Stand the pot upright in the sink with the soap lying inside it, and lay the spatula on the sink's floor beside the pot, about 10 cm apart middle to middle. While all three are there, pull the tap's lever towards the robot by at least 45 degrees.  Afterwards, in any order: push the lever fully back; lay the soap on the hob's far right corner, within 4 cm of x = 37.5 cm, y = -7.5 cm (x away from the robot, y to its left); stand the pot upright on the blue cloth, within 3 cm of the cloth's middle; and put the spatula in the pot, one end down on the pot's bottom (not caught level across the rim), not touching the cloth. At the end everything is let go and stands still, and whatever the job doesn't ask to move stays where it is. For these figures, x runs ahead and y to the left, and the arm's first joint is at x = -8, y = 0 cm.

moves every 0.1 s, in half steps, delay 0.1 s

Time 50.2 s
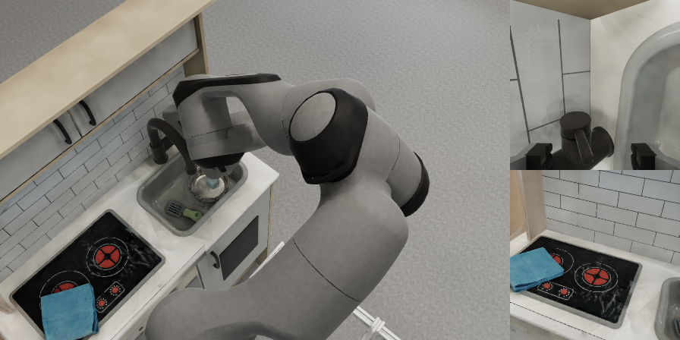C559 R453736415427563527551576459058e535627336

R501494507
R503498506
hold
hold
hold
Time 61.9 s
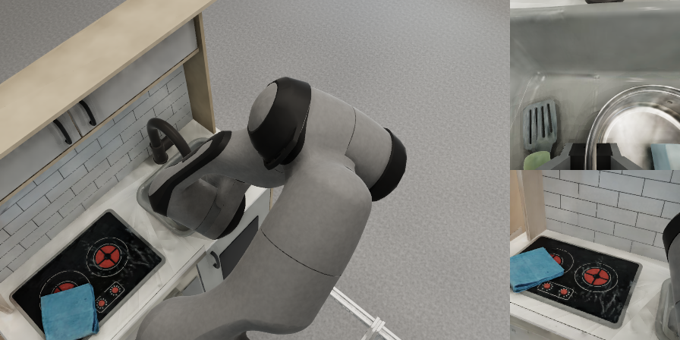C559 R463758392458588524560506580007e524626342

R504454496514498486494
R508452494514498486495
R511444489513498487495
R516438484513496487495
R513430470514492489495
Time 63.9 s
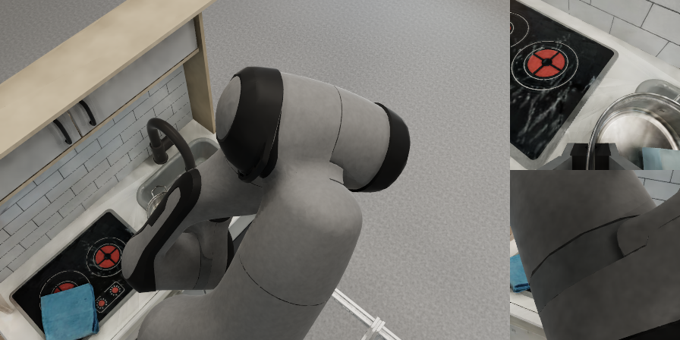C559 R449736358453586519515486598005e516605330

R445484431499444493495
R445484431499444493495
R448484431500442494495
R449484429501442493495
R450484428501442493495
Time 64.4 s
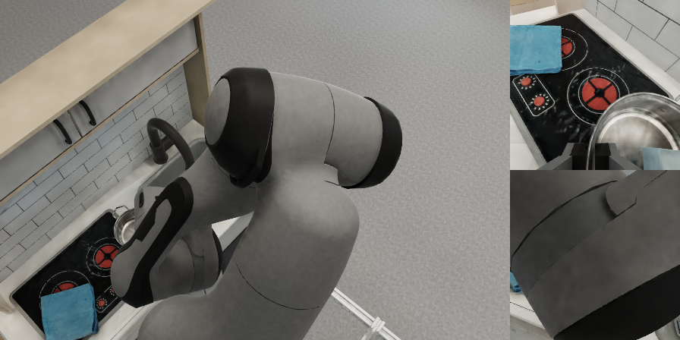C559 R437733345448586502482487598005e513602329

R450484425501442493495
R450484422500442492495
R453484419501444493495
R456486419501444493495
R473492439501458493495
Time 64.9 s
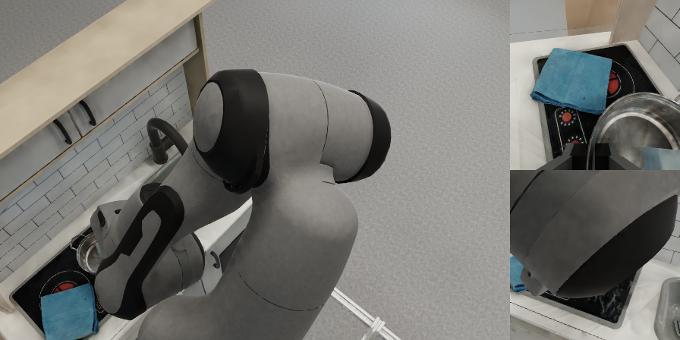C559 R426730333450585486453487588005e511600328

R473494436504460493495
R473494431503458494495
R479496439503464494495e473490499
R479502436504466496495
R480506435506468497495
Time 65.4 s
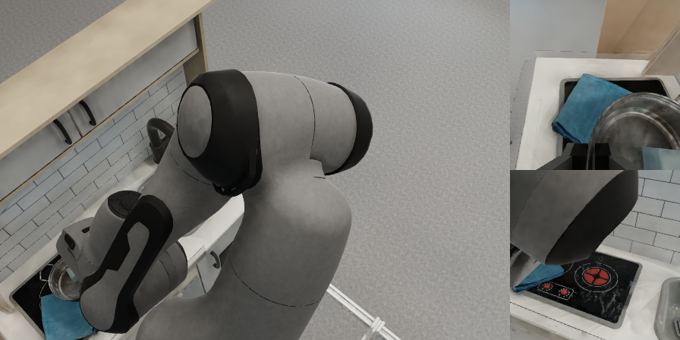C559 R418728320455586474432485571005e506600329

R484520436506472497495
R487528442506476497495
R497526463507484499495
R501528479507488499495
R506530492507492499495
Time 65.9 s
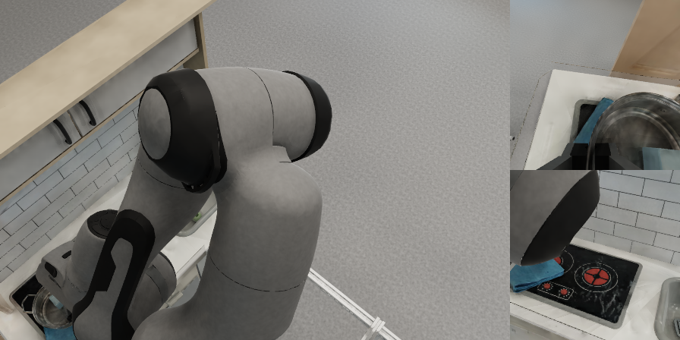C559 R414731309459586469422484561005e496601332

R507532499507494499495
R503530500506496497495
R500522503
R499520504
R499520507
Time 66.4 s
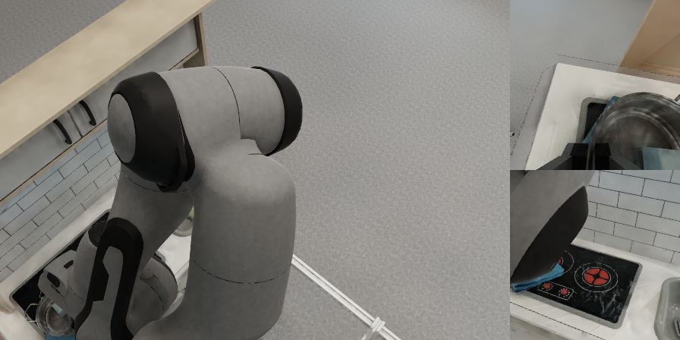C559 R415735307460587470420483558005e488602333

R499524507
R499526504
R497522503
R497516503
R496510504
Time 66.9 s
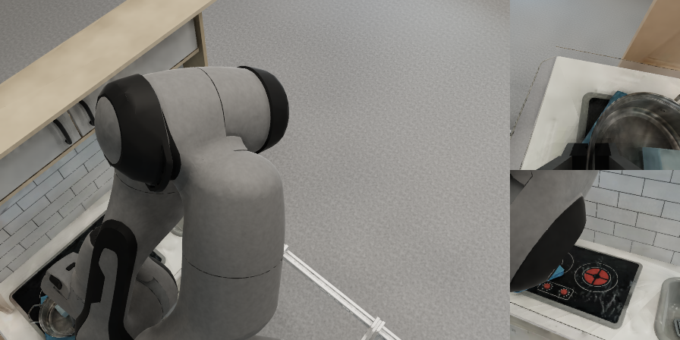C559 R415738307461587471420483558005e484604334

R497508506
R497506506
R497506506
R497506503
R499504501
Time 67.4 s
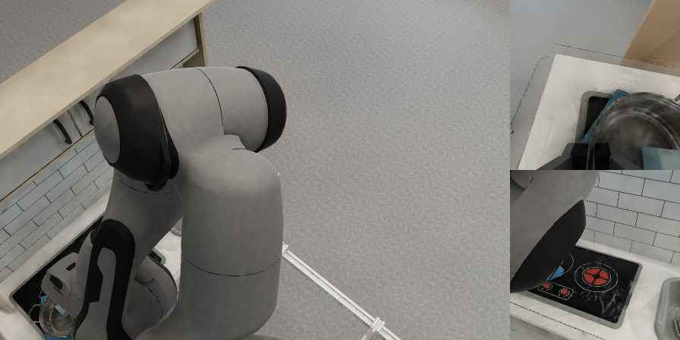C559 R415739308461587471420483558005e484604335

hold
hold
hold
hold
R500500500500500500517
R500500500500500500517
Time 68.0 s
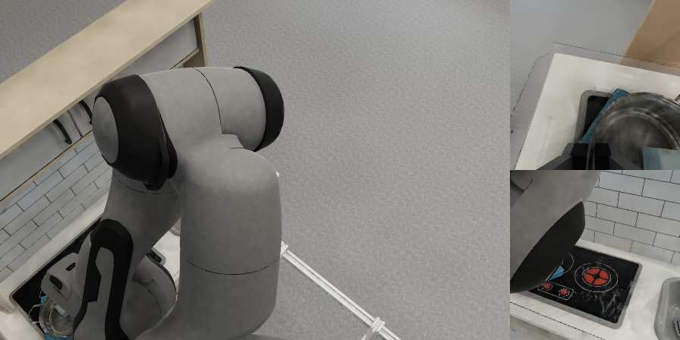C559 R414739308461587471420483558005e483605335

R500500500500500500517
hold
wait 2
R508484506
R517466511
R511452523499504496500
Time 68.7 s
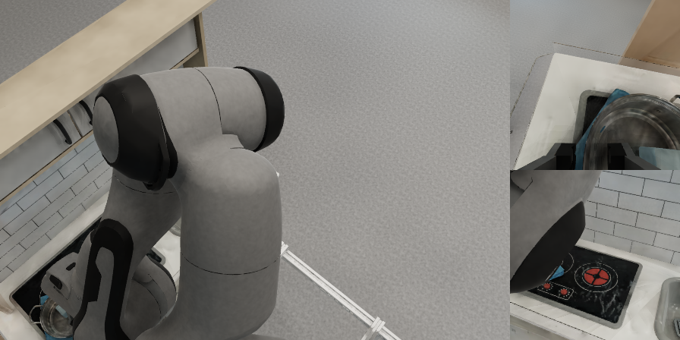C559 R414739308460587471420483558023e484604335

R508446531500506489500
R497454537500510480500
R489464537500510475500
R482474533500510472500
R482480530501510473500
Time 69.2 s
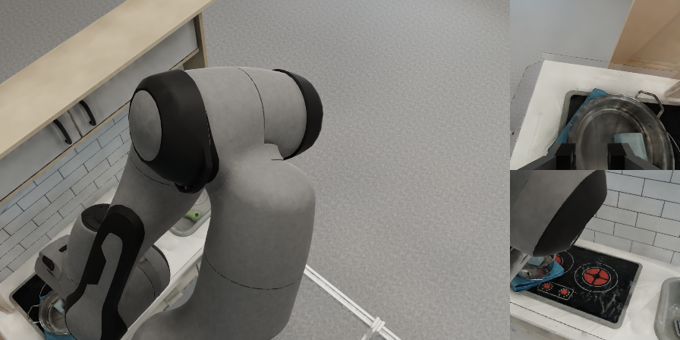C559 R412732314461588471422486561023e494600331

R487484524501510476500
R493490521501510479500
R497492517500508480500e492484480
R497494514500508480500e493486484
R496494513501506482500
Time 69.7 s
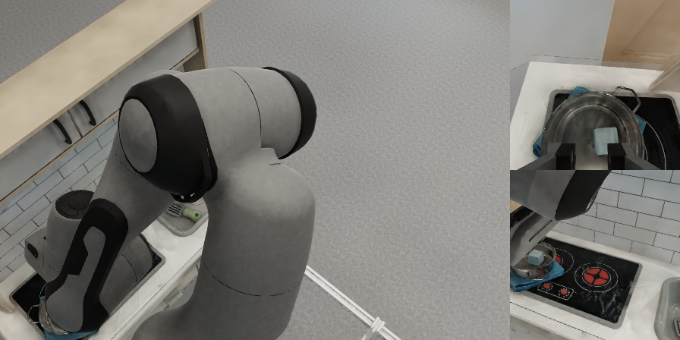C559 R408729318467590472424493565023e492598329

R494494514501506482500
R494494511501504484500
R499496507501504484500
R504496504501504487500
R507498501503502489500
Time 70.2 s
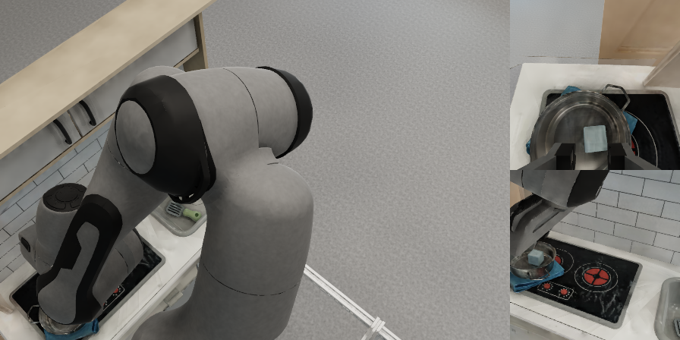C559 R405729320470591472425496566023e492598328

R508498500503502489500
R510498499503502489500
R508498500503502492500
R507498501503502494500
R506498503
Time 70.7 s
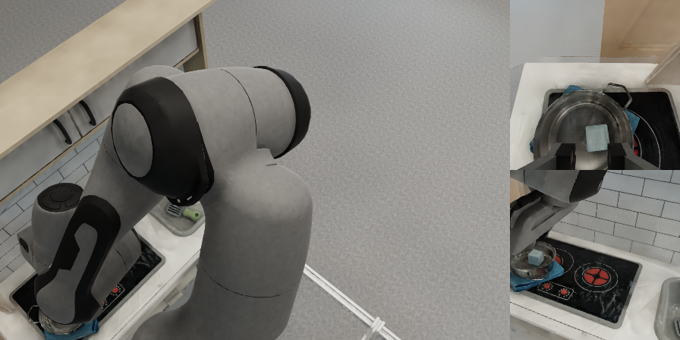C559 R406729320473592473426499567023e491597328

hold
hold
hold
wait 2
R489514489500490503509
R477524480500484503509
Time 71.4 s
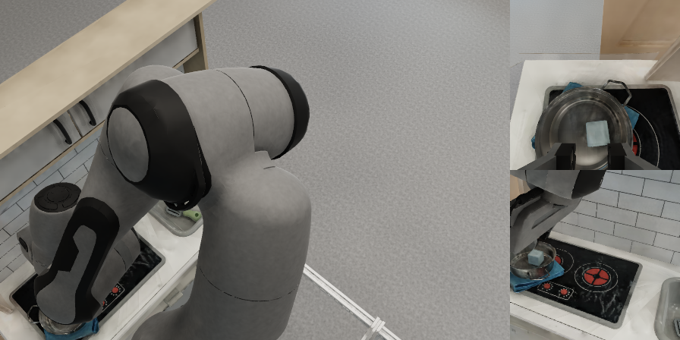C559 R406728321475593474426499567024e490596326

R475528480500482503508
R473534487499486504500
R479536496499492507500
R483536500499496507500
R486534500497498508500
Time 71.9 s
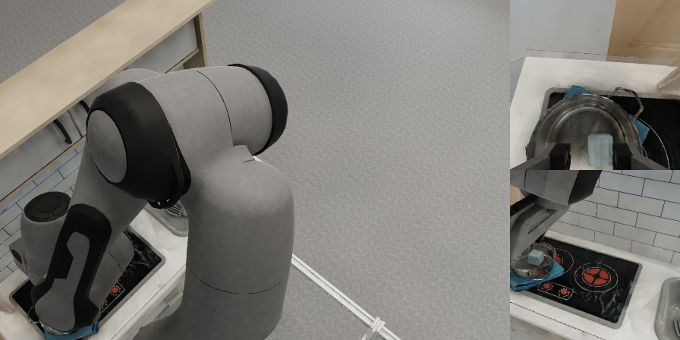C559 R404732318478594473421499561030e485598328

R486528500496498507500
R487526501497498506500
R487526501499498507500
R487528501499498507500
R487528501499498507500
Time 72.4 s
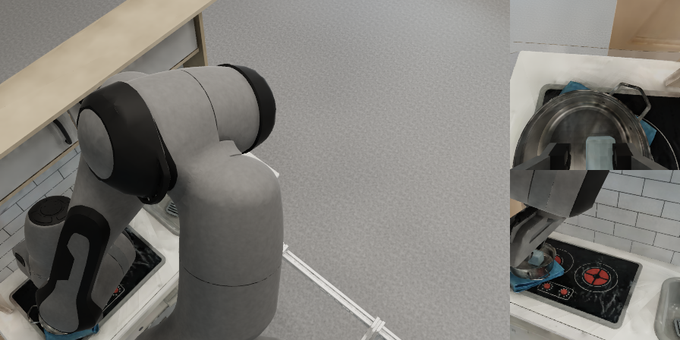C559 R404736318478594473420499560030e481600330

R487522501499500507500
R489518500497500506500
R493518499497500506500
R494518497496500504500
R494518497496500504500
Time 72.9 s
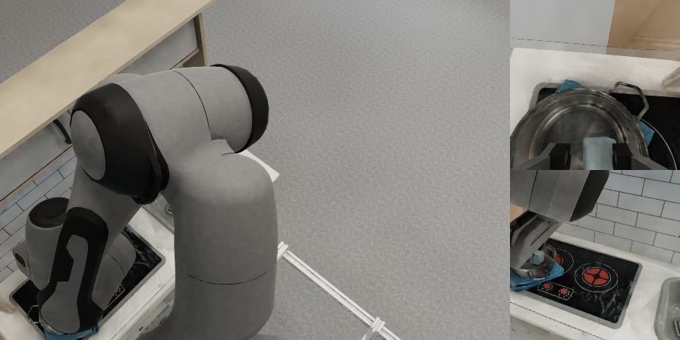C559 R403737318477594474420498560030e480601331

R494516497496500504500
R494516497
R494516497496500504500
R496516496
R497516494
R499516493
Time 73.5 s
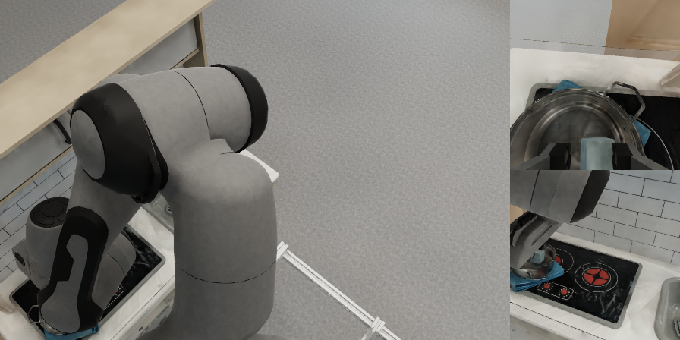C559 R403737319476594474421497561030e479601331

R500516492
R501516493
R501516493
R501516493
R501514493
R503514492
